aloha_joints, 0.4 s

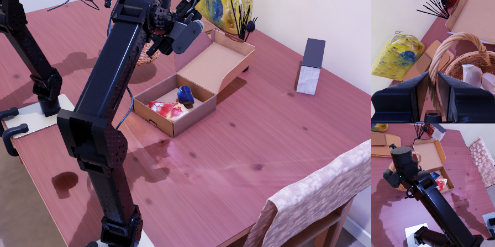R joints 40 82 107 -59 6 124, 294 -74 393, 70 46 -54, 67 -16 73, 44. L joints 28 74 74 -38 32 -113, 355 398 310, 86 -12 -50, -46 -64 -62, 14. Camera -141 -849 854, 37 67 -64, 87 -49 0
[0.493, 1.283, 1.296, -0.663, 0.557, -1.977, 0.16, 0.700, 1.426, 1.874, -1.033, 0.107, 2.164, 0.51]

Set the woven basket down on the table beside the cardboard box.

[0.524, 1.282, 1.098, -0.494, 0.609, -1.947, 0.00, 0.700, 1.426, 1.874, -1.033, 0.107, 2.164, 0.51]
